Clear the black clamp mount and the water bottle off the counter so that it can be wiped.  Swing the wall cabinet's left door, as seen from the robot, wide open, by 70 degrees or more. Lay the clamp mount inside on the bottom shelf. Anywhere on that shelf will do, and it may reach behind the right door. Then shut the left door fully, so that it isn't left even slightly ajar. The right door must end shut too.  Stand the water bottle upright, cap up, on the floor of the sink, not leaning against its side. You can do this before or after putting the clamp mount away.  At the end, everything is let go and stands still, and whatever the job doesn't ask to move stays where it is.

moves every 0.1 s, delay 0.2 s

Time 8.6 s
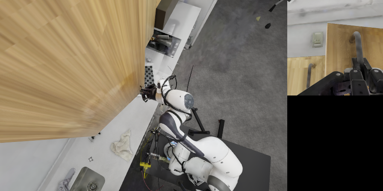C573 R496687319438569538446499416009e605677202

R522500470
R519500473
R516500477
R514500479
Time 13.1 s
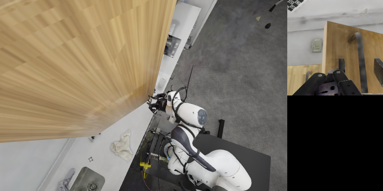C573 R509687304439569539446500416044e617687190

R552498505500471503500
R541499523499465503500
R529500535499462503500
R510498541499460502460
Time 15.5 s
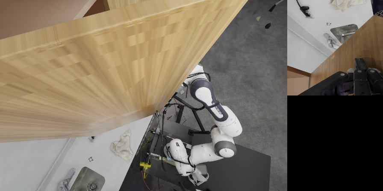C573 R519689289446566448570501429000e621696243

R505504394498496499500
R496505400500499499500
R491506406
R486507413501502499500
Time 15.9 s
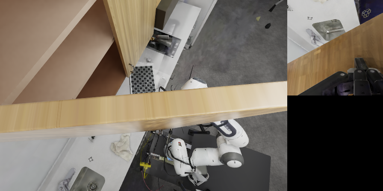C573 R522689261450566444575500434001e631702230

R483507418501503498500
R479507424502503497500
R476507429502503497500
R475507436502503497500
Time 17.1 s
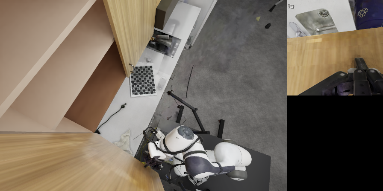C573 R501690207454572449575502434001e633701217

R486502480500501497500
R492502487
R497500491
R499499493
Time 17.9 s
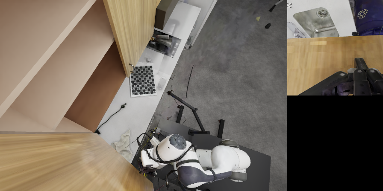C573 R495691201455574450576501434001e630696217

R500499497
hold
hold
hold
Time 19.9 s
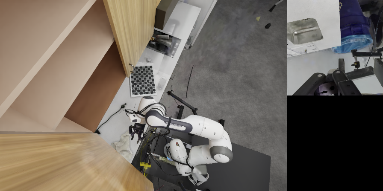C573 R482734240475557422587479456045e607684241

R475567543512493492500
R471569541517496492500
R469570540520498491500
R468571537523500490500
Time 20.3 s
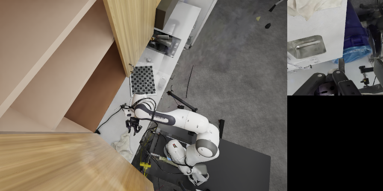C573 R474752252481562424587475458045e588679247

R467572535526502489500
R466572532529503489500
R465572529531505488500
R464571527532507487500
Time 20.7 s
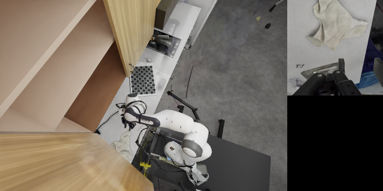C573 R462772262484577439583477449045e571676248

R463572525532508488500
R461568521530508489500
R458564517528509491500
R450554511524508494500
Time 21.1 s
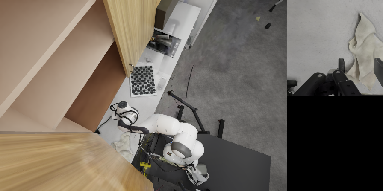C573 R450791270489594469576487436045e556677248

R444547509522508497500
R436535505518507500500
R431527503517507502500
R425516500514506504500
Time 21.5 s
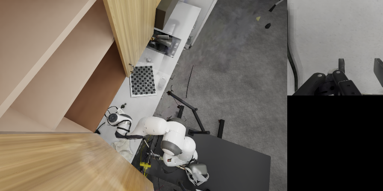C573 R436804273493600496569502428045e542682250

R421509497513505506500
R421504496512505506500
R423503496512504506500
R439505499510503504500
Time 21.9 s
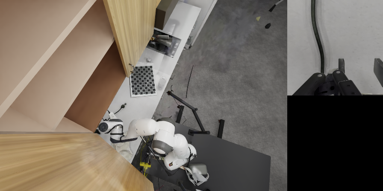C573 R414805271487598511563517424045e529689251

R454508502508503502500
R474512506505502499500e479526508
R488513509504501498500e487520509
R496514509503500497500
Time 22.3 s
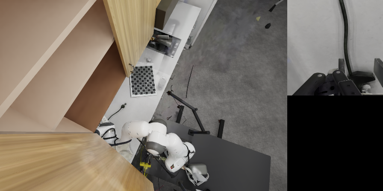C573 R396802267480596520558528424045e520696250

R499513506502499497500
R501512504502499497500
R502511503502499497500
R502510502
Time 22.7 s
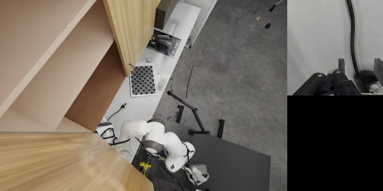C573 R393803269480596521558529424045e517699251

R501507501
R500503501
R500500500
hold
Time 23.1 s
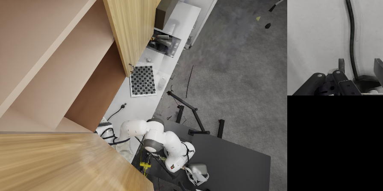C573 R394806269482596523559529424045e516700252

hold
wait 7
R499514503500500500493
R496528506500500500493
R493539507500500500494
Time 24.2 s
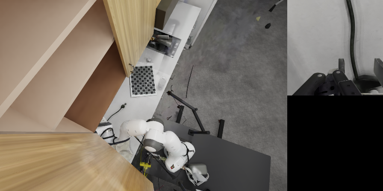C573 R393806269482596523559529424044e516701252

R490544508e486534517
R485541506e486536517
R483535505
R485527503498500502500
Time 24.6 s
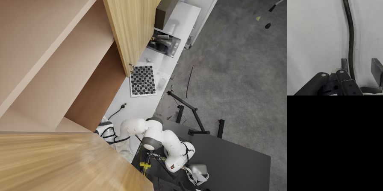C573 R394814272484596524559529425038e514705254

R487521503498500502500
R488516502
R488514501e496521511
R488513500e497521511
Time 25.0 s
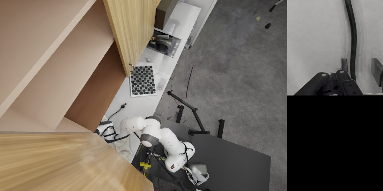C573 R393822273484596524559528425037e512712257

R490514500
R492515501
R493514501
R494510500
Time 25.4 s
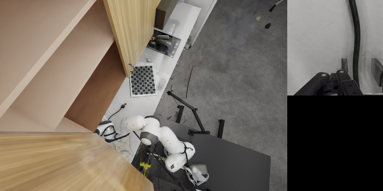C573 R391824274483596524559529425037e511715259

R494507499
R495505498
R495504498
R496504498
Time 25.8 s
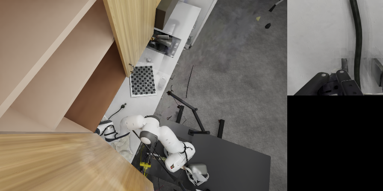C573 R391827275483596523559529425037e511717260

R496504498
R496504498
R497503499
R498502499
hold
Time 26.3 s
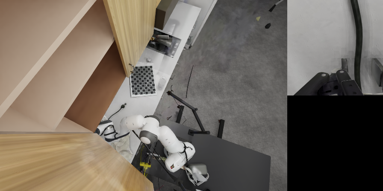C573 R390827274483596523559529425037e510718260

hold
hold
hold
R500499500500500500463
R500499500500500500463
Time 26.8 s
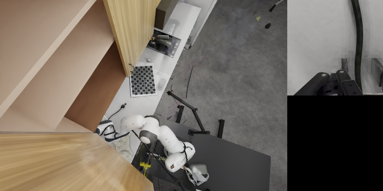C573 R389828274482596522559528424037e510719261

R500499500500500500466
R500499500500500500475
R500499500500500500484
R501500499500500500492
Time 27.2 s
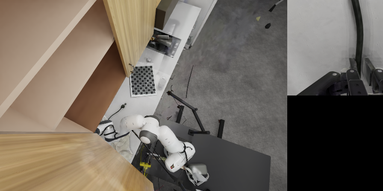C573 R389828274482596522559529424013e510719261

R501500499500500500492
R501500499500500500492
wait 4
R504492500
R508485500
R515468500
R523452500
R523456501
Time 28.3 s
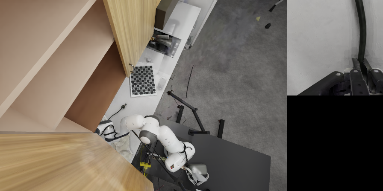C573 R389827274482596522559529424009e511718261

R522466502e523472504
R519481501e516481503
R515491500
R511494500
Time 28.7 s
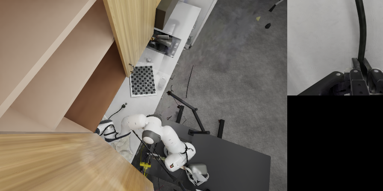C573 R392817274481596523558530424009e515712261

R509494501
R507492502
R505492502
R504494501
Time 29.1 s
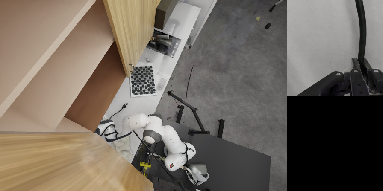C573 R394817274482596522559528424009e516711262

R502497500
hold
R499502499
R499502499
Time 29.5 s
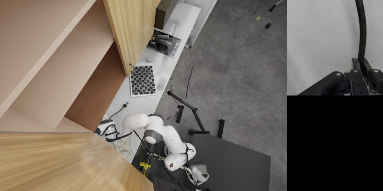C573 R395815274482596523559529425009e517709262

R498502500
R498502500
R498502500
R498501501
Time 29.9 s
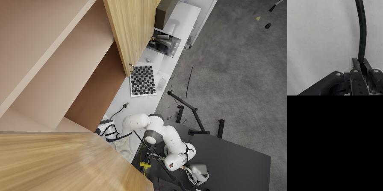C573 R395815274482596523559529424009e518709262

R498501501
R498501501
R507494498498496501492
R516487495496493502492
R535472488491486504492
R552458484488480506492
R565448482487476507492
R573445481487475508492e595462518
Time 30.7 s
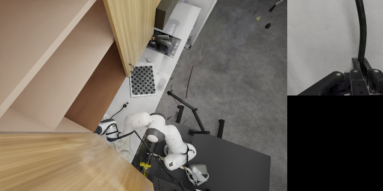C573 R399812272480597515564525427009e524707264

R574445479490475507492e594467511
R570445477493476506492
R563443478497478505492
R559440479501480503492
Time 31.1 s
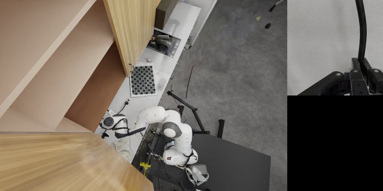C573 R417796268473596495578519440009e548697270

R554436483506483501492
R550433486510485501492
R546430490514488500492
R544428493517489500492
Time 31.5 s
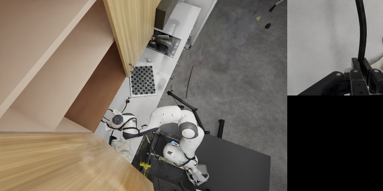C573 R435778263472596490587521456009e569691269

R542427495518490499492
R541425497518490500492
R541424498518490500492
R541422499518490501492
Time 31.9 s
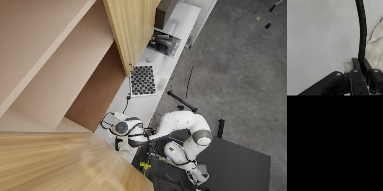C573 R448757260476597502592524470009e584686261

R542420501517490502492
R541418504517490503492
R534418512516488505492e535511493
R528419519514487506492e529512496
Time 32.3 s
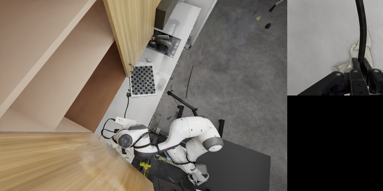C573 R460738257479596517596524484009e593685255

R515423532508484508492
R504426542504481509492
R489432555498478511492
R479436563493477511492
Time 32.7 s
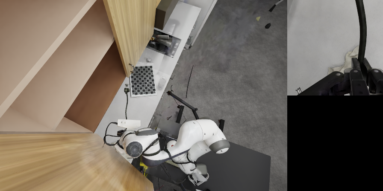C573 R468718259473593524596527501009e600687253

R468444568490482512492
R460450568488488512492
R453457566489499512492
R447460565490509512492
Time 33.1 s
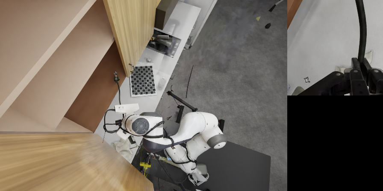C573 R465704273463592515592534518009e599690258

R442464567492520512492e446481498
R440465569493528511492e442475489
R440465571493534510492
R440464572494537510492
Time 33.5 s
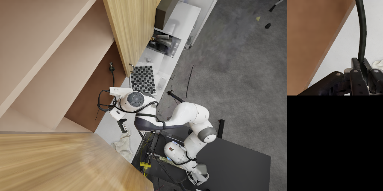C573 R450697293454589505589545508009e585690265

R443465571495536510492
R446466569496535510492
R456474559497530509492
R465481550497525508492
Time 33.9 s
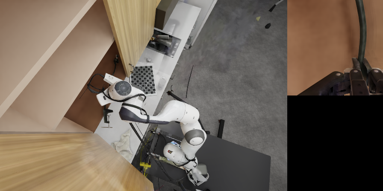C573 R433694311452587513583550477009e568686262

R478493537499517507492
R487504529500512505492
R493508523501508504492
R495510519502506504492
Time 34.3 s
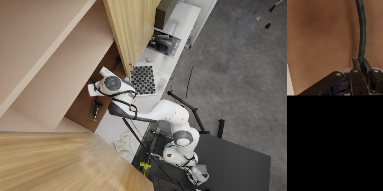C573 R424693321451585519575552459009e554686261

R495506515502504504492
R495503513502503504492
R497501512502503503492
R497500512502503503492
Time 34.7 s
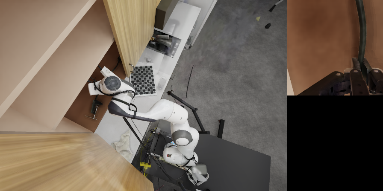C573 R422696324451585521573552456009e554686262

R497500512502504503492
R497500512502504503492
R498500510501503503492
R499500507
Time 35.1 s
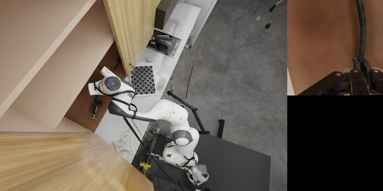C573 R422696325451585522572553456009e554687262

R500500504
hold
hold
hold
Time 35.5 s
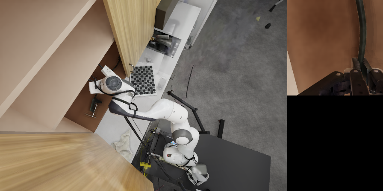C573 R422696327450583524570555455009e555687263

hold
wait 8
R501501500500500500528
R501501500500500500528
R501501500500500500526
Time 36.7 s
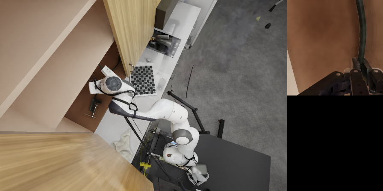C573 R421696327450583524570555455009e555687263

R500501501500500500517
R500501501500500499508
hold
hold
